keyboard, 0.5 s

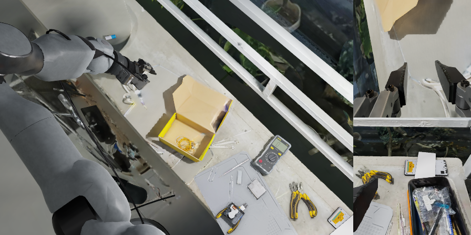R 436 946 -56, 61 56 56, 68 0 -73, 100. L -94 1043 570, 45 85 27, -65 52 -55, 34. Camera 1146, 0 93 36, 100 0 0

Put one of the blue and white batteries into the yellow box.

L> a46 f8 w52 i5 e6 j10 z29
